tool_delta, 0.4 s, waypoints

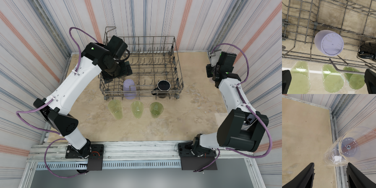R 414 621 529, 31 57 76, 91 -40 -7, 41. L -108 569 427, 13 93 35, 95 -22 24, 90. Camera 845, -1 87 49, 100 1 0

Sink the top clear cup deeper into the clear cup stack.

R514513505493505506499 L500500500500500500501
